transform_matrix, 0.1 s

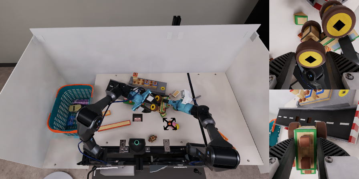R 282 -150 150, 58 61 -53, 12 -71 -69, 31. L 245 -59 152, -12 -77 -62, 41 -61 68, 51. Camera -196 35 1006, 56 2 -83, 0 -100 -2
right matrix: 0.803 0.117 0.584 0.282 -0.341 -0.714 0.611 -0.150 0.489 -0.690 -0.534 0.150; gripper: 0.031
left matrix: 0.904 0.410 -0.121 0.245 0.173 -0.611 -0.773 -0.059 -0.391 0.677 -0.623 0.152; gripper: 0.051

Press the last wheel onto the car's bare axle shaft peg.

right matrix: 0.803 0.117 0.584 0.282 -0.341 -0.715 0.611 -0.150 0.489 -0.690 -0.534 0.150; gripper: 0.000
left matrix: 0.905 0.408 -0.123 0.245 0.171 -0.612 -0.772 -0.064 -0.391 0.678 -0.623 0.146; gripper: 0.011
